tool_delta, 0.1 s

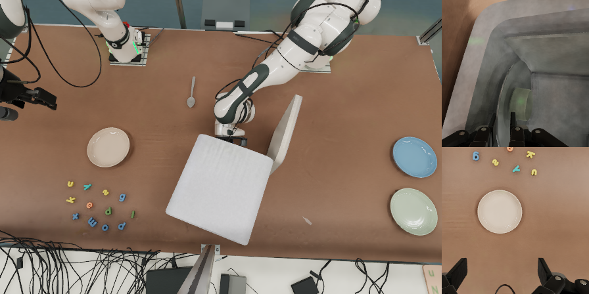R -545 597 327, -8 99 9, -100 -8 3, 89. L 20 968 192, 1 40 -91, 2 -91 -40, 20. Camera 1030, 0 95 32, 100 0 0

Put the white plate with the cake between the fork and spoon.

L498502514502499503501
